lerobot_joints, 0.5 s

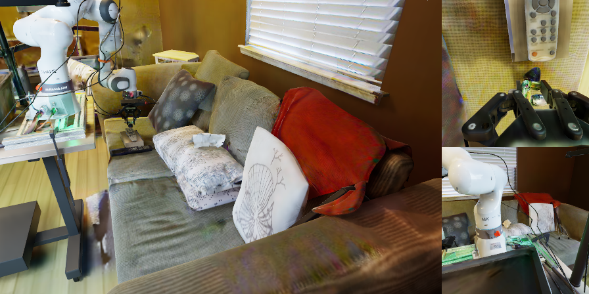R joints 46 63 4 -118 20 178 -62, 292 353 -313, -11 2 -99, -99 1 11, 37. Camera 194 -1394 424, 33 81 -48, 92 -38 0
{"j1.pos": 46.1, "j2.pos": 62.6, "j3.pos": 4.2, "j4.pos": -118.5, "j5.pos": 20.4, "j6.pos": 177.7, "j7.pos": -61.7, "grip.pos": 42}

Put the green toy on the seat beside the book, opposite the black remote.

{"j1.pos": 47.5, "j2.pos": 69.4, "j3.pos": 3.5, "j4.pos": -111.7, "j5.pos": 20.8, "j6.pos": 179.8, "j7.pos": -60.4, "grip.pos": 28}
